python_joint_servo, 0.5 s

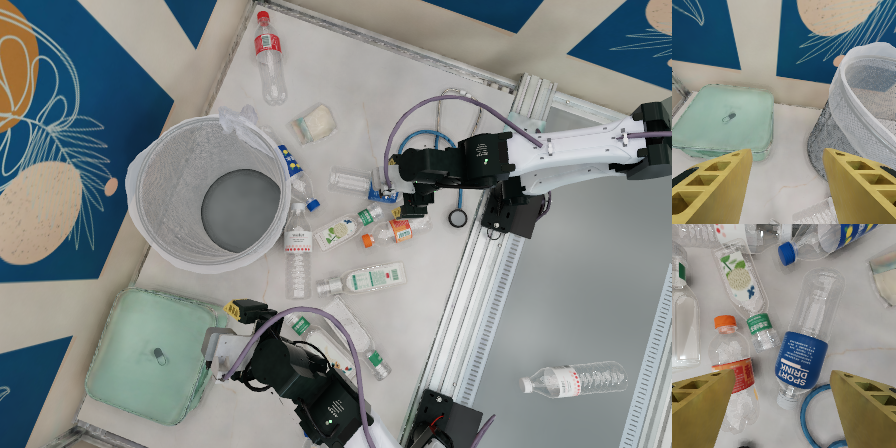R joints 22 68 48 -40 -2 -3, 266 -185 126, 44 23 -87, 45 -89 -1, 82. L joints -22 92 83 -21 -19 -19, 466 175 292, 89 0 -46, 7 -99 14, 62. Camera 325 17 985, 4 -10 -99, -94 -35 0
right.servo_j([0.381, 1.180, 0.837, -0.699, -0.043, -0.054])
right.gripper.move(0.082)
left.servo_j([-0.390, 1.602, 1.452, -0.363, -0.340, -0.339])
left.gripper.move(0.062)

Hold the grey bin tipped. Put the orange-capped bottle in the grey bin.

right.servo_j([0.579, 1.284, 0.981, -0.995, 0.005, -0.021])
right.gripper.move(0.076)
left.servo_j([-0.462, 1.863, 1.898, -0.646, -0.375, -0.499])
left.gripper.move(0.059)
